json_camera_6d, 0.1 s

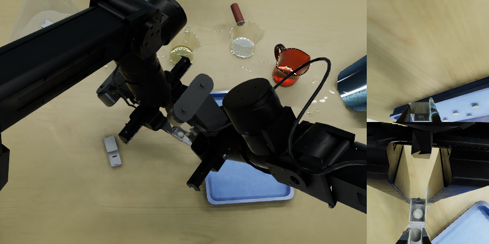R 16 21 689, -59 -7 81, 57 -75 35, 9. L -18 8 718, 29 59 75, 57 -74 36, 18. Camera 711, 4 -40 -92
{"right": {"position": [0.016, 0.021, 0.689], "rotation": [-0.576, -0.662, -0.478, 0.567, -0.746, 0.349], "gripper": 0.009}, "left": {"position": [-0.018, 0.008, 0.718], "rotation": [-0.768, -0.325, 0.553, 0.571, -0.739, 0.359], "gripper": 0.018}}

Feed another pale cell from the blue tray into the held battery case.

{"right": {"position": [0.011, 0.018, 0.692], "rotation": [-0.567, -0.668, -0.482, 0.572, -0.741, 0.353], "gripper": 0.003}, "left": {"position": [-0.018, 0.008, 0.718], "rotation": [-0.768, -0.325, 0.552, 0.571, -0.738, 0.360], "gripper": 0.003}}
